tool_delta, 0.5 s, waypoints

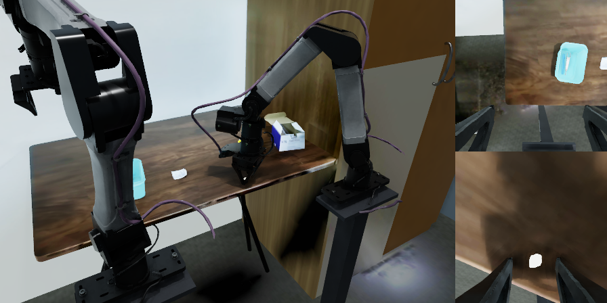R 58 535 816, -5 100 3, 46 0 89, 42. L -356 241 641, -21 90 39, 88 0 48, 89. Camera 549, 0 48 88, 100 0 0

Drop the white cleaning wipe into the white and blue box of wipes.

R502500505499502500485 L500501501500500500501
